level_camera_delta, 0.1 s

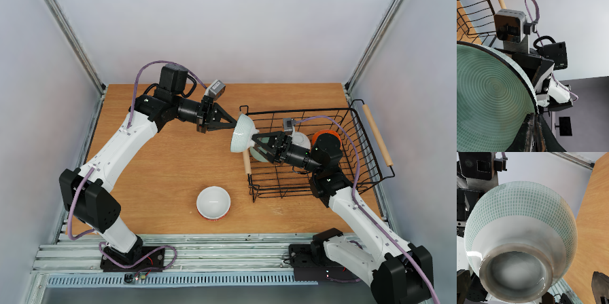R 83 636 404, -92 1 38, 13 95 30, 91. L 14 572 422, 96 17 -22, 11 -96 -24, 3. Camera 941, 0 86 51, 100 -1 0

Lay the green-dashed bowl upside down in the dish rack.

R500490505501503503501 L500500500500500500497
